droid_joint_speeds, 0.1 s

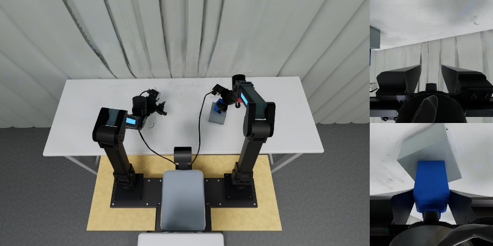R joints -1 110 75 -39 -19 -49, 409 -203 139, 26 32 -91, -77 63 0, 45. L joints -9 104 37 39 22 11, 423 123 153, 75 -49 -44, 54 84 -1, 39. Camera -186 -13 1081, 46 1 -89, 0 -100 -1

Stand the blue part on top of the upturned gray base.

[0.02, 0.01, -0.03, 0.04, 0.00, 0.02, 1.00, 0.00, 0.00, 0.00, 0.00, 0.00, 0.00, 0.52]
